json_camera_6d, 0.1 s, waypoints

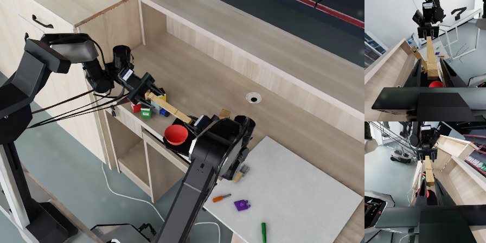R 22 0 1080, -72 -48 50, 61 -78 14, 18. L -80 -69 1151, 75 51 -42, -60 79 -10, 42. Camera 1073, 0 -66 -75
{"right": {"position": [0.022, 0.000, 1.080], "rotation": [-0.323, -0.404, -0.856, 0.614, -0.778, 0.135], "gripper": 0.018}, "left": {"position": [-0.080, -0.069, 1.151], "rotation": [-0.283, -0.333, -0.900, -0.602, 0.792, -0.103], "gripper": 0.042}}

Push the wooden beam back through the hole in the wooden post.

{"right": {"position": [0.022, 0.000, 1.079], "rotation": [-0.332, -0.413, -0.848, 0.620, -0.773, 0.134], "gripper": 0.000}, "left": {"position": [-0.074, -0.066, 1.148], "rotation": [-0.264, -0.357, -0.896, -0.612, 0.780, -0.131], "gripper": 0.042}}
